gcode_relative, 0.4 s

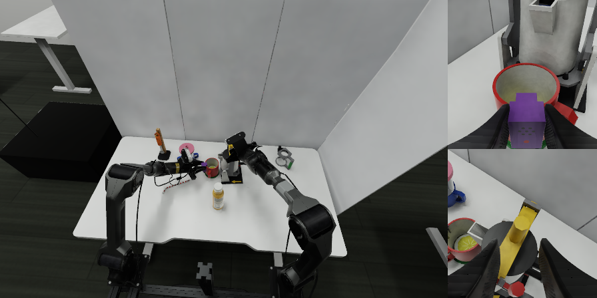R 455 -70 250, 73 33 -60, 54 -81 21, 32. L 456 85 92, 44 -81 -39, -88 -48 0, 28. Camera -116 -43 938, 63 3 -77, 8 -100 3

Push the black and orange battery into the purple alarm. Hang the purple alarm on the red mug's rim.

T1 G91 G1 X0.0 Y0.0 Z0.0 A0.0 B0.0 C0.0 S32.5
T2 G91 G1 X-0.1 Y0.3 Z-2.6 A0.0 B0.0 C0.0 S11.7
